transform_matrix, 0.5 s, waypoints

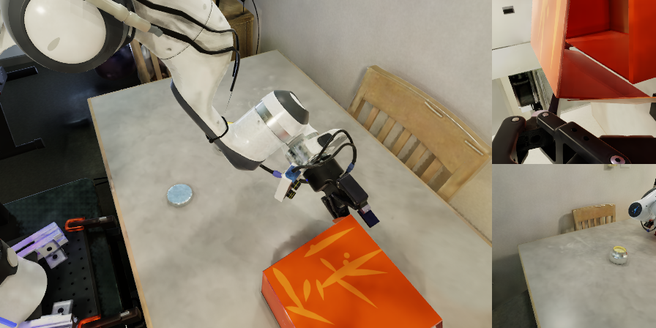R 669 -225 110, 12 -95 -30, 15 32 -94, 87. Camera 310 -411 673, 30 59 -75, 89 -45 0
matrix: -0.982 0.147 0.121 0.669 -0.069 0.317 -0.946 -0.225 -0.177 -0.937 -0.301 0.110; gripper: 0.087

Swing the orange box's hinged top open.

matrix: -0.982 0.141 0.130 0.661 -0.079 0.319 -0.945 -0.223 -0.174 -0.937 -0.302 0.116; gripper: 0.088
